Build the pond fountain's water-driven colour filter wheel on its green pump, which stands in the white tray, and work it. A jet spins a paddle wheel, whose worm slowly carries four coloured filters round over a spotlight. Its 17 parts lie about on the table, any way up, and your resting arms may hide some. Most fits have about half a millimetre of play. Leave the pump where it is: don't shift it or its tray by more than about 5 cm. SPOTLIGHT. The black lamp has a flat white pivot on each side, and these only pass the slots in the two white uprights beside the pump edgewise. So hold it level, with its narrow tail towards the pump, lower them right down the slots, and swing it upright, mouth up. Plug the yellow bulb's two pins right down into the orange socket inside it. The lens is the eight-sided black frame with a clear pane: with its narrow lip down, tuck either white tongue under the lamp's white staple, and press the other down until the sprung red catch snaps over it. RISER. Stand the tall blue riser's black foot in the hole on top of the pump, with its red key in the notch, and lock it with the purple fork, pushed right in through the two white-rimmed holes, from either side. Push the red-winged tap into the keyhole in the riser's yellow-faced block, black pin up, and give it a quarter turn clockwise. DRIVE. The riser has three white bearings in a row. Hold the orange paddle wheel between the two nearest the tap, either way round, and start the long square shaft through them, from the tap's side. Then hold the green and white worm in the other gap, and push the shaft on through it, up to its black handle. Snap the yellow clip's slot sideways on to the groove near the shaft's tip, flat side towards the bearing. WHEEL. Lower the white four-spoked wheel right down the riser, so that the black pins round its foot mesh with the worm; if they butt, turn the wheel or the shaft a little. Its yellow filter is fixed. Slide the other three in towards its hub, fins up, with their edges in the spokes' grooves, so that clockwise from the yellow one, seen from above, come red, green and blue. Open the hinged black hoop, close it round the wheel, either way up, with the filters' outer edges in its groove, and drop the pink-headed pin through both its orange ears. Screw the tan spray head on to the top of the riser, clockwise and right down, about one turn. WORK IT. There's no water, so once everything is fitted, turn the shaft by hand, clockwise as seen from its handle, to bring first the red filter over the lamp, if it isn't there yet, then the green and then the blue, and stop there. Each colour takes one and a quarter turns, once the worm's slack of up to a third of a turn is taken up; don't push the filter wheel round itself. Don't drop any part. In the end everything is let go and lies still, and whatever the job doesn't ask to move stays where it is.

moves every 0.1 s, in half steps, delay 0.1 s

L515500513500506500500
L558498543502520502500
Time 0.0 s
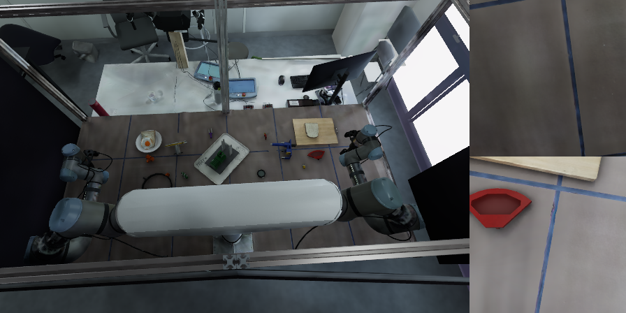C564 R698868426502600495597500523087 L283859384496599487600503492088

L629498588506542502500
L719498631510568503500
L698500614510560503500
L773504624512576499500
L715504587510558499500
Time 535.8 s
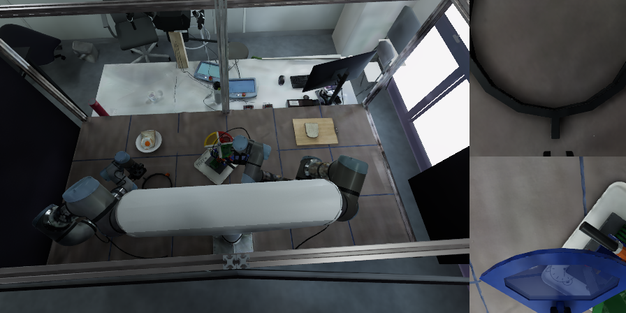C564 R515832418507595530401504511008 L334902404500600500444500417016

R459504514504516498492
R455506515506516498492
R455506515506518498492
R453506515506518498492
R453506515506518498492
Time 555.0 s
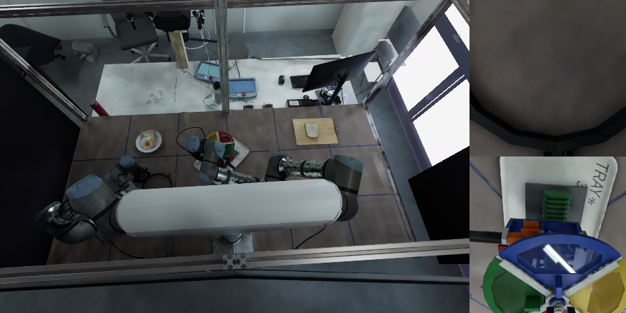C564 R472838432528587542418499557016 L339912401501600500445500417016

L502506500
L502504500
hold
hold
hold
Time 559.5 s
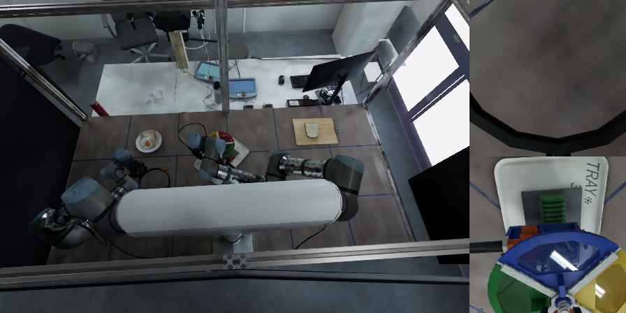C564 R474837432528589536427496568027 L341888402501600500445500417011

R514488501498516508500 L516458507
R516488501498518508500 L518456509
R514492501498514506500 L516466507
R518494501498514506500 L518466509
R518492503498514506500 L519464509500498500490
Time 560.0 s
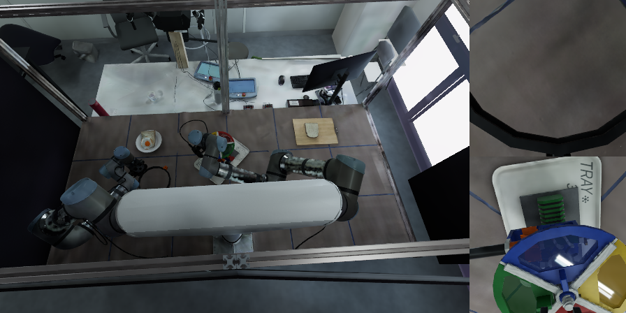C564 R475836431527591532433494574027 L343882403501600500445500416011

R522492503498516506500 L521462511
R524490503498518508500 L523458511
R524490501498518508500 L525458512
R526488502498518508500 L525458512
R526488502498518508500 L527458512500498500490
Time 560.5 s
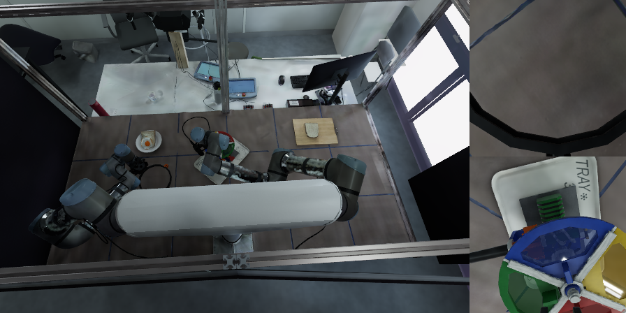C564 R478834432526592528440492580027 L346876404501600500446500416011

R528486502498520508500 L527458514
R530486502498520508500 L529458514
R530486502498520508500 L527460514502498500490
R532484502496520508500 L529460514
R534484502496520508500 L529460514502498500490
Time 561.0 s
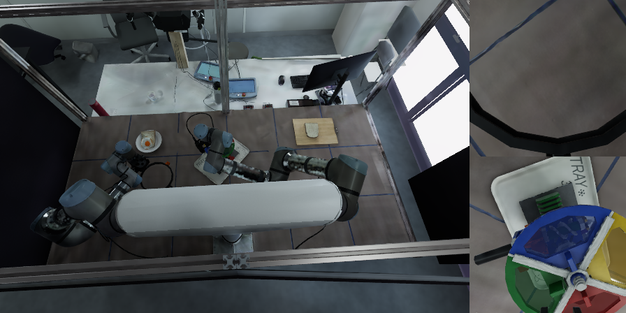C564 R482832432525594525448491585027 L350871406500600500447500415011

R534484502495520510500 L531460514
R536482502495520510500 L531460514500496500490
R534484502497520510500 L531462514
R534482502498520508500 L531462514
R536482502498522508500 L531464514
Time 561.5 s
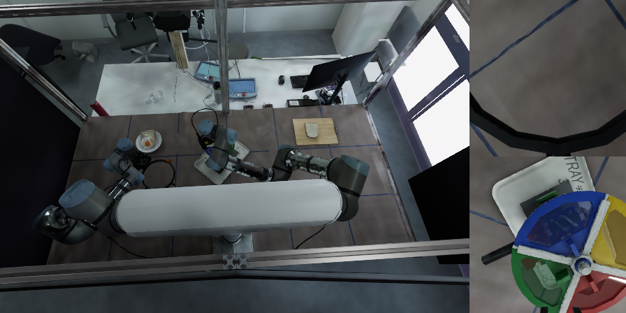C564 R487829432522595520459490591027 L354865408500600500449500414011

R536482502498522508500 L533464516
R538482502495522510500 L533464516500498500490
R536482502495522510500 L533464516
R536482502495520510500 L535464516
R536482502497520510500 L535464516502496500490
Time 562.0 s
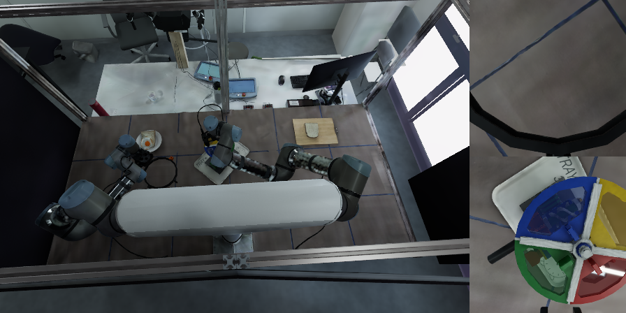C564 R491826432520597516469491594027 L358860410500600500449500414011

R536482502498520508500 L537466516
R536482502498522508500 L537466516
R534482502498520508500 L535468516
R534482502498520508500 L535468516500496500490
R532484502495520510500 L535468516
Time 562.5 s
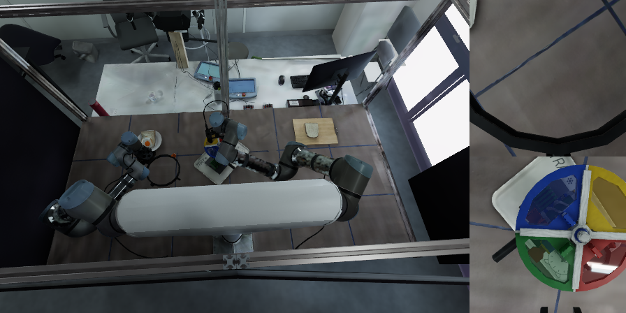C564 R496824432517598513479491597027 L364855412500600500451500413011

R532484502495520510500 L537468516
R532484502495520510500 L539468516
R530484502498520508500 L537468516500498500490
R528486502498520508500 L539470516500496500490
R526486502498520508500 L539470518
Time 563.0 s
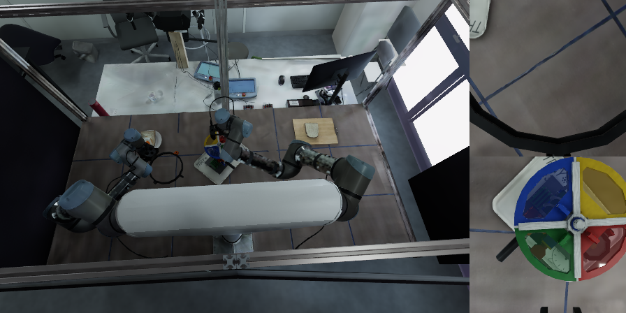C564 R501821432513599509491492599027 L369850414500600500452500412011

R526488502498520508500 L539470518
R526488502498518508500 L541470518
R524488501498518508500 L539472518502496498490
R522490501498518508500 L539472518
R520490501498516508500 L541474518
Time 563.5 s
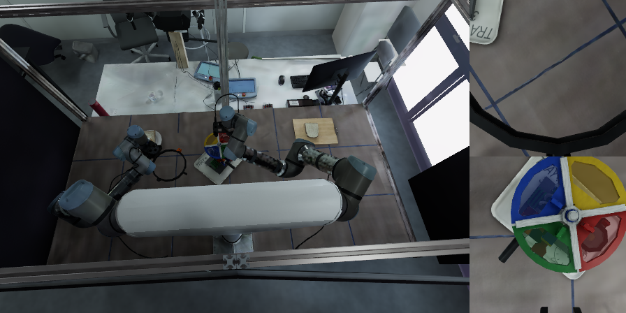C564 R504819432510599507500493600027 L374847416500600500453500412011

R518492501498516506500 L541474518500496500490
R518492501498516506500 L543474519
R516492501498516506500 L541476516
R514494501498514506500 L541476516500496500490
R514494501498514506500 L543478517
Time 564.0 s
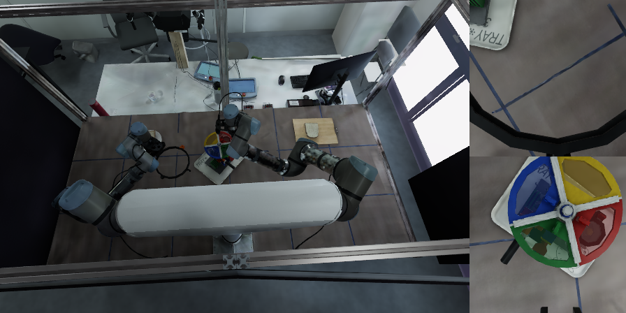C564 R506818432507600505509495599027 L381843419501600500455500411011

R512496501498514506500 L543478517
R510496503498514506500 L545478519
R510496503498512506500 L543480517500496500490
R508496502498512506500 L543480519
R508498500498510506500 L543482519
